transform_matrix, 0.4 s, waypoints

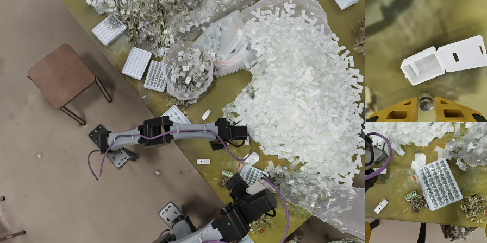R 276 -272 321, 51 1 -86, 1 -100 -1, 93. L 358 -69 21, -1 1 -100, -52 -85 0, 9. Camera 136 -95 1357, 13 14 -98, 73 -69 0
right matrix: 0.860 0.008 0.510 0.276 0.002 -1.000 0.011 -0.272 0.510 -0.009 -0.860 0.321; gripper: 0.093
left matrix: 0.854 -0.520 -0.006 0.358 -0.520 -0.854 0.008 -0.069 -0.009 -0.004 -1.000 0.021; gripper: 0.009

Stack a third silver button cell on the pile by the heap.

right matrix: 0.860 0.008 0.510 0.276 0.002 -1.000 0.012 -0.272 0.510 -0.009 -0.860 0.321
left matrix: 0.854 -0.520 -0.006 0.357 -0.520 -0.854 0.008 -0.068 -0.009 -0.004 -1.000 0.021; gripper: 0.023
